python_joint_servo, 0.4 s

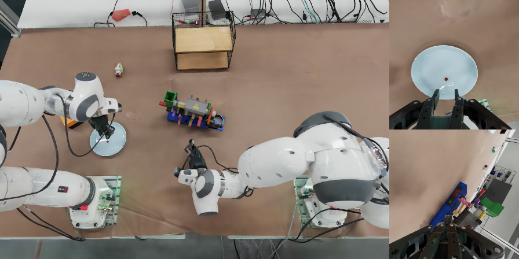R joints 77 37 12 -116 -95 111 33, 222 64 85, 90 20 -40, 25 51 82, 0. L joints -6 -6 -6 -162 5 135 11, 260 484 86, -33 17 -93, -45 -89 0, 32. Camera -57 34 1055, 33 2 -94, -1 -100 -2
right.servo_j([1.346, 0.644, 0.207, -2.029, -1.652, 1.930, 0.583])
right.gripper.move(0.000)
left.servo_j([-0.106, -0.112, -0.111, -2.819, 0.079, 2.348, 0.192])
left.gripper.move(0.032)

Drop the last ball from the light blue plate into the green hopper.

left.servo_j([-0.089, -0.036, -0.100, -2.814, 0.099, 2.409, 0.161])
